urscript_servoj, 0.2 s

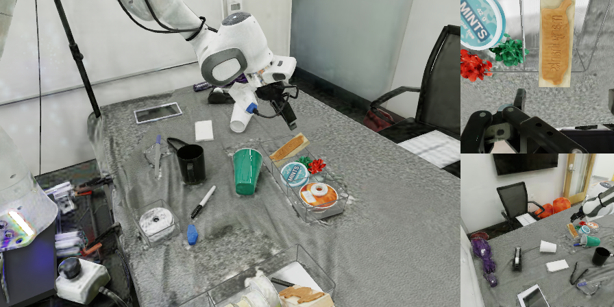R joints 7 35 -11 -107 18 167 -9, 740 -62 157, 42 -5 -91, 15 99 1, 83. Camera 256 -734 628, 32 75 -58, 90 -44 -6
servoj([0.1198, 0.6117, -0.1927, -1.8715, 0.3126, 2.9105, -0.1655])
rq_move(0)

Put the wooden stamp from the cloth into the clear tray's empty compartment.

halt
